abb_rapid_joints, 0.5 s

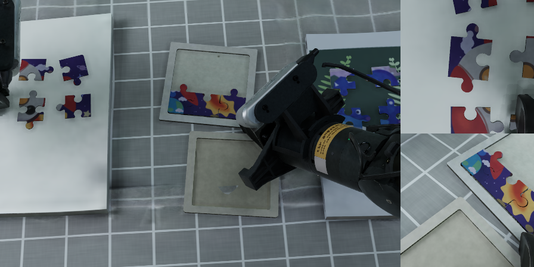R joints 37 113 -37 -17 -31 9, 319 -28 16, 54 55 -64, 71 -70 -1, 0. L joints 5 103 -64 -21 53 104, 343 265 43, 7 -26 -96, -99 -9 -5, 7. Camera -25 19 711, 43 2 -90, 1 -100 -2
T_ROB_R: MoveAbsJ [36.6,112.7,-36.6,-17.2,-30.7,9.0], vmax, fine, tool0;
T_ROB_R: g_MoveTo 0.0;
T_ROB_L: MoveAbsJ [5.0,103.4,-64.4,-21.4,53.4,103.9], vmax, fine, tool0;
T_ROB_L: g_MoveTo 7.5;

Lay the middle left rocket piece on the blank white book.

T_ROB_L: MoveAbsJ [4.7,104.4,-64.3,-21.6,54.8,103.5], vmax, fine, tool0;
T_ROB_L: g_MoveTo 2.2;
